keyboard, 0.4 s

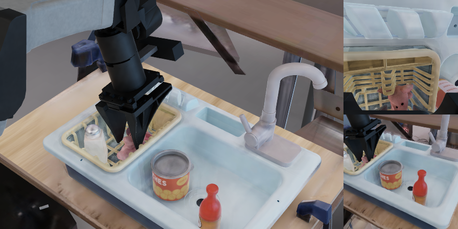R -76 612 662, 23 97 -8, 76 -23 -61, 43. Camera 687, 0 64 77, 100 0 0

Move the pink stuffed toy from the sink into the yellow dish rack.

> a5 r57 w15 i5 l4 z31
